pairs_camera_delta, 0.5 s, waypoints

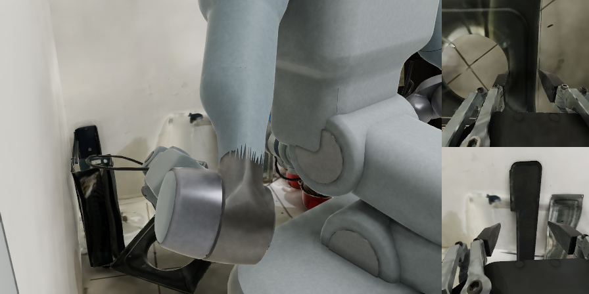R 63 -53 1351, -40 -19 90, 91 -19 37, 77. L -40 250 1049, 17 69 70, 91 17 -39, 45. Camera 762, 0 -91 -42

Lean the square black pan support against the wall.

R: position x=-11 y=-39 z=-72 rotation rx=-0.8 ry=-27.4 rz=-16.9 grip=+1 | L: position x=+41 y=-134 z=-7 rotation rx=+27.0 ry=+16.1 rz=-11.1 grip=-45
